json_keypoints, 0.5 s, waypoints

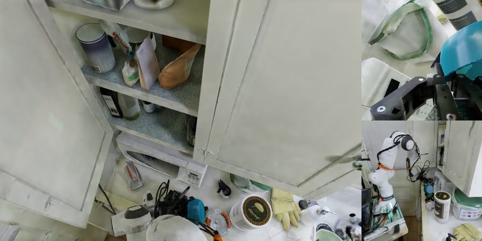R 467 -69 198, 27 -91 -33, -72 4 -69, 6. Camera 245 9 1252, 51 -6 -85, -11 -99 1
{"arm": {"points": [435.2, 39.7, 238.0, 476.7, -69.5, 207.5, 457.8, -68.5, 189.3]}}

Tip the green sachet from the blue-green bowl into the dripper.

{"arm": {"points": [444.4, 44.2, 232.9, 487.3, -64.1, 202.4, 472.5, -64.3, 188.9]}}
